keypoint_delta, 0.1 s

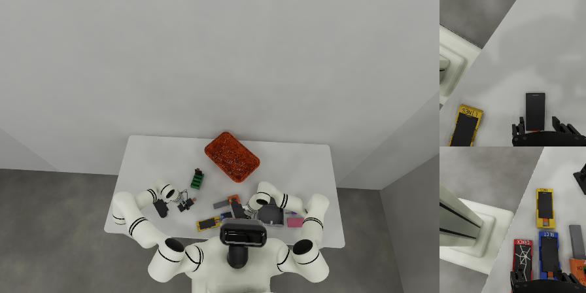R 88 1321 313, -24 97 -8, -30 0 96, 60. L -205 1360 407, 13 99 10, -57 -1 82, 53. Camera 1405, -1 87 48, 100 1 0

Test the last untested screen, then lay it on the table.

R512502567479495491479494500 L500509501498500503504499496
